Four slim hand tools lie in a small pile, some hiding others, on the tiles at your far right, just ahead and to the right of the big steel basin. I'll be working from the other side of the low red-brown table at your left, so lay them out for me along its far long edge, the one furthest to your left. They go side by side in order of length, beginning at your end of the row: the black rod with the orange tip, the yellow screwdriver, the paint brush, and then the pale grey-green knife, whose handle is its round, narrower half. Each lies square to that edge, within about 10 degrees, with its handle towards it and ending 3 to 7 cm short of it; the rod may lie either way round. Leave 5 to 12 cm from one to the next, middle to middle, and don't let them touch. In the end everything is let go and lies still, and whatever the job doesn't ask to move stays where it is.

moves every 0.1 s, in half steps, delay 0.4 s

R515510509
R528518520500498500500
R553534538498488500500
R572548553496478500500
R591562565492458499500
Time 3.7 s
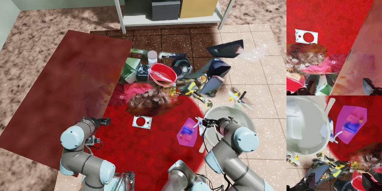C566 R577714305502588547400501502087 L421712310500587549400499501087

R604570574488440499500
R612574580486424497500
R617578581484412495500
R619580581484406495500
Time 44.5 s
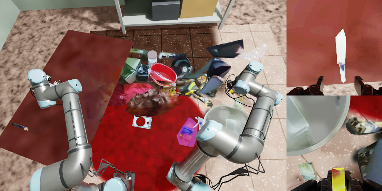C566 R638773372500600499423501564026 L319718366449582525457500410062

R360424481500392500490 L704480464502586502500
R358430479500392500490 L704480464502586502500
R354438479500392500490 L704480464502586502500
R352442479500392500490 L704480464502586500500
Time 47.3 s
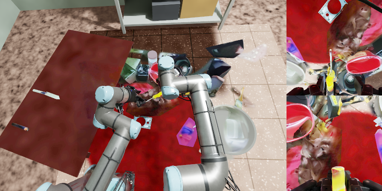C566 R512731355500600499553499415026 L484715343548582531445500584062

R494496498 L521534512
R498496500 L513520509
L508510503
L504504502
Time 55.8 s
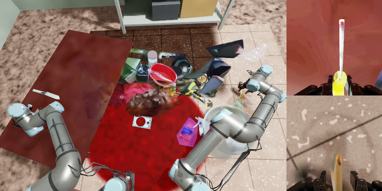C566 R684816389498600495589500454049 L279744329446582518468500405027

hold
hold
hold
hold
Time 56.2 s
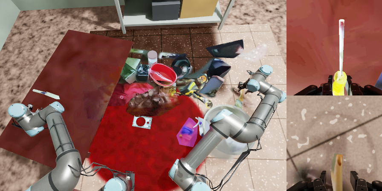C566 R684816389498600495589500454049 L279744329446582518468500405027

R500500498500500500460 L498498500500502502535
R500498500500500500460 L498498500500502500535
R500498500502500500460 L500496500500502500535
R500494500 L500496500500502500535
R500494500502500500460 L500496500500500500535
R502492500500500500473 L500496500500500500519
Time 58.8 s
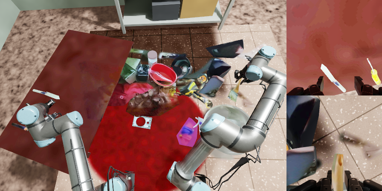C566 R646758382498600496585500447027 L338714330462582544424500435062

R284450452504524496490 L727484509500590500500
R282454452504524496490 L727484509502590500500
R282456452504524496490 L727484509502590500500
R282456452504522498490 L727484507502588500500
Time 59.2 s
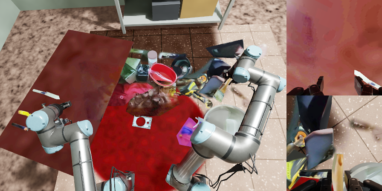C566 R622749377499600498579500439027 L365712332480582554406500466062

R284456452504522498490 L729484507500588500500
R284458452504522498490 L729484507500588500500
R284458452504522496490 L729484507500588500500
R284458452504524496490 L727482507502588500500
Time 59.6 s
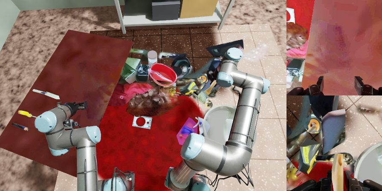C566 R595744372500600499573499432027 L392710334502581558400500503062

R284458452504524496490 L727482507502588500500
R284458452504524496490 L727484507500588500500
R284458452504520498490 L727482507500582498500
R286458452504518498490 L725482507500576498500
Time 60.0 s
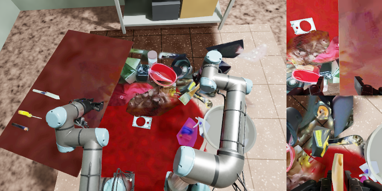C566 R569739367502600500566499425027 L419708335522581554408500539062

R296460453502512498490 L723496511500560498500
R308458458502510498490 L722510517500546500500
R331462463 L703542527500528500500
R349468467 L685568536500516500500
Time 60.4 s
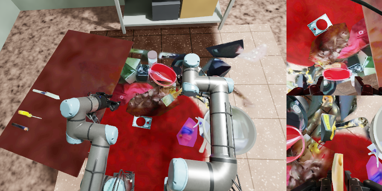C566 R543735362503600501559499419027 L446707336540581543427500569062

R376476473 L652588541500508500500
R396478476 L624604543
R429484483 L595602539
R455488489 L575596536
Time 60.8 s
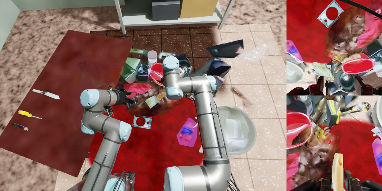C566 R520731357504600502555499417027 L473708338548581533443500582062

R475492494 L554578530
R488494497 L542564523
R496496498 L527544516
L517528509
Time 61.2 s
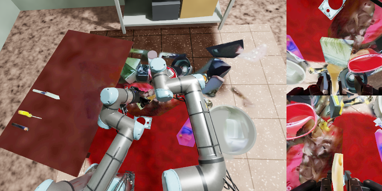C566 R507728354505600502554499416027 L489719344549581532445500584062

L508516505
R504500502 L504508504
R506500502 L502504502
R506500502
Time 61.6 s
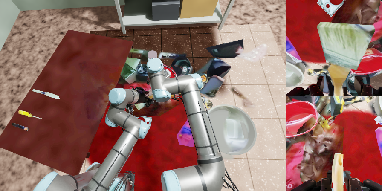C566 R504728353505600502554499416027 L494727347549581532446500584062

R506500502
R506500502
R504500502
R504500502
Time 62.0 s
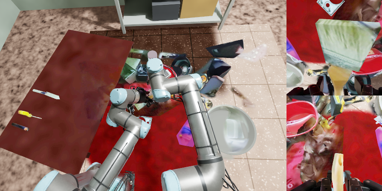C566 R504727353505600502554499416027 L495728347549581532446500584062

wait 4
L500500500500500500460
L500500500500500500460
L500500500500500500460
hold
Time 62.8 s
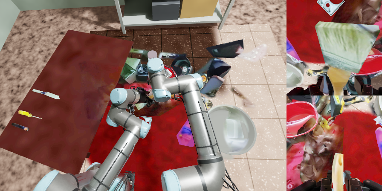C566 R505727353505600502554499416027 L495728347549581532446500584062

L500500500500500500460
L500500500500500500460
L500500500500500500464
L500500500500500500464
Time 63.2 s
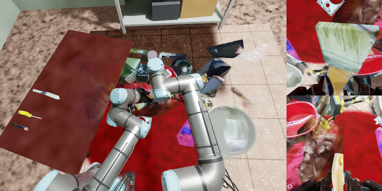C566 R505727353505600502554499416027 L495728347549581532446500584048

R500500498500500500540 L498500500500500500464
R500500500500500500540
R513496507500500500540 L483500491
R525492516500500500540 L469498482
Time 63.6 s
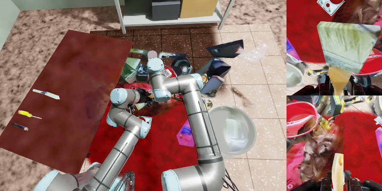C566 R505727353505600502554499416027 L495728347549581532446500584036

R548482530500500500540 L443496468
R568476545500500500540 L420492456
R587470558500500500529 L392490446
R601464567500500500521 L369488440
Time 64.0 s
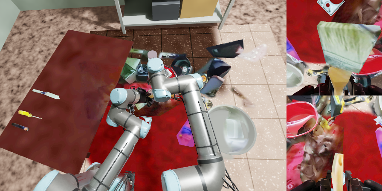C566 R505727354505600502554499416037 L495728347549581532446500584036

R606462570500500500520 L341486440500490500490
R603464568500500500510 L317486442500480500490
R593468561 L298486453500460500490
R582472554 L283486462498444502490
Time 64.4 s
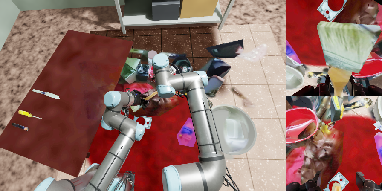C566 R512725358505600502554499416073 L486728342549581532446500584036

R565478543 L276486479498430502490
R553482534 L269486494498420502490
R534490523 L266488506496412502490
R521494514 L264488512496408502490
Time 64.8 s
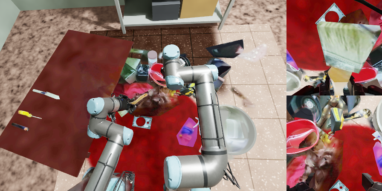C566 R524720366505600502554499416087 L465726336546581535439500579036

R513498509 L265488516496406500490
R506500506 L263486518496406500490
R504500504 L263484520498406500490
L263484520496406500490
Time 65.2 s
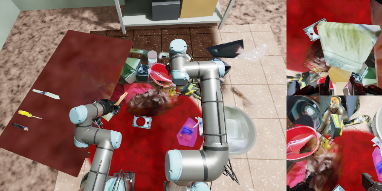C566 R531718370505600502554499416087 L438724335532582547418500557036

L263484520496406500490
L263484520496406500490
L263486520496406500490
L263486518496406500490
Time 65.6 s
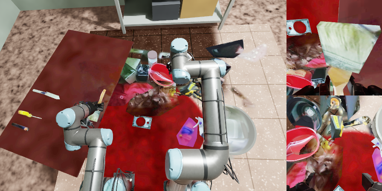C566 R532718371505600502554499416087 L410723338512583554402500521036

L263486518496406498490
L263486518498406498490
L263486518498406498490
L265488516498406498490
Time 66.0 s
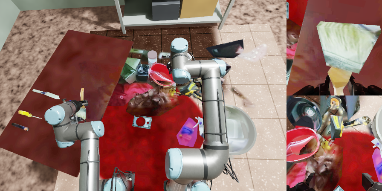C566 R532718371505600502554499416087 L382722341490584553402500482036

L265488516498406496490
L265488516498406496490
L265490516498412496490
L267492516498418496490
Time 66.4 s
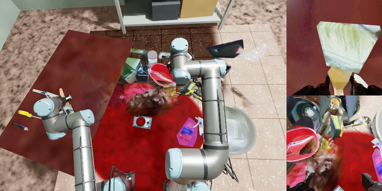C566 R532718371505600502554499416087 L353720343472585544416500445036

L280514515498436498490
L294536514498452498490
L330568511500468500490
L362594510500482500490
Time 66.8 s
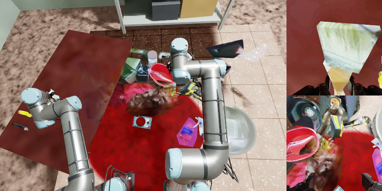C566 R532718371505600502554499416087 L325719346459586529443501418036

L404608507500490500490
L436614505
L462606503
L480598500
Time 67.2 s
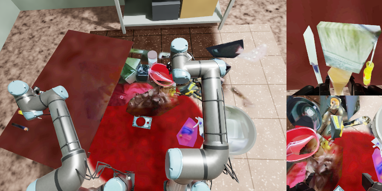C566 R532718371505600502554499416087 L301722348454587519463500407036

L490578499
L494562498
L498542498
L498526498
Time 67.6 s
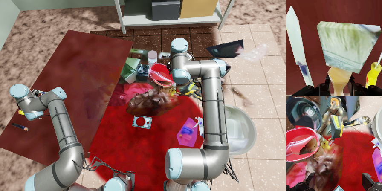C566 R532718371505600502554499416087 L292735349453587517466500406036

L500516498
L500508498
L500506498
L500504498
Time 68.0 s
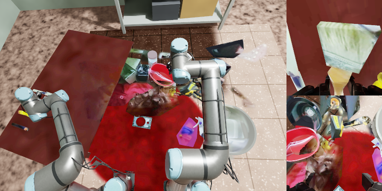C566 R532718371505600502554499416087 L291743349453587517466500406036

hold
hold
hold
L500500500500500500526
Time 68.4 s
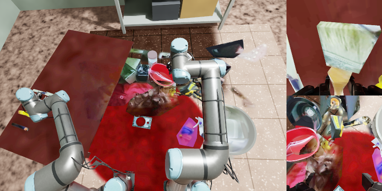C566 R532718371505600502554499416087 L291744348453587517466500406036

L500500500500500500526
L500498500500500500526
L500498500500500500526
L502480498500500500526
L506462498500500500512
L510430495
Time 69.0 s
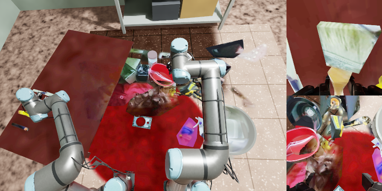C566 R532718371505600502554499416087 L291744348453587517466500406036

L514398495
L518374495
L521356492
L521358492
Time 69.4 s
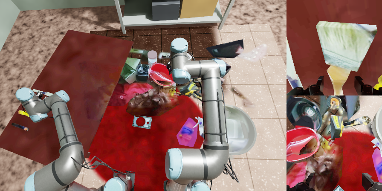C566 R532718371505600502554499416087 L291743348453587517466500406062

L521364492
L517386493
L516404495
L512432495
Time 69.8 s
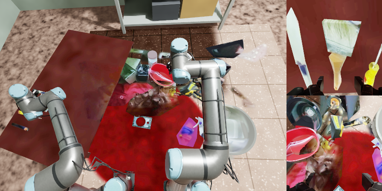C566 R532718371505600502554499416087 L293730347454587517466500406062

L508456497
L506472498
L504482500
L502488500
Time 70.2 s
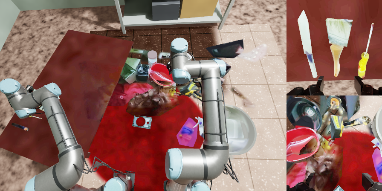C566 R532718371505600502554499416087 L295717347454587517466500406062

L502490500
L502492500
L502492500
L502492500
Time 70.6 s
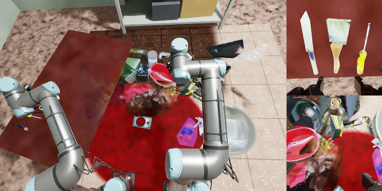C566 R532718371505600502554499416087 L295713346454587517466500406062

L502492500
L502492500
L502494500
L500494500
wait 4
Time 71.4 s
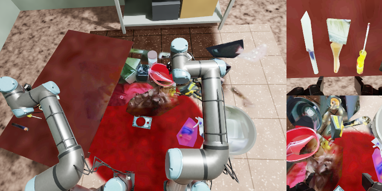C566 R532718371505600502554499416087 L296713346453587517466500406062

hold
hold
hold
hold
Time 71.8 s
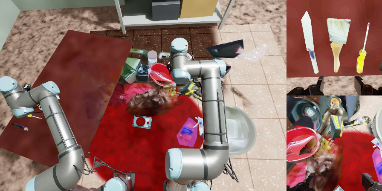C566 R532718371505600502554499416087 L296712346453587517466500406062

hold
hold
hold
hold
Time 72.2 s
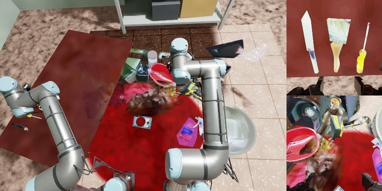C566 R532718371505600502554499416087 L296712346453587517466500406062

hold
hold
hold
hold
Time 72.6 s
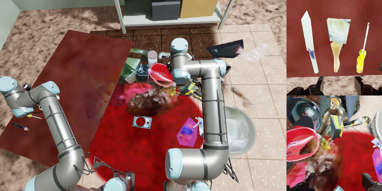C566 R532718371505600502554499416087 L296712346453587517466500406062

done
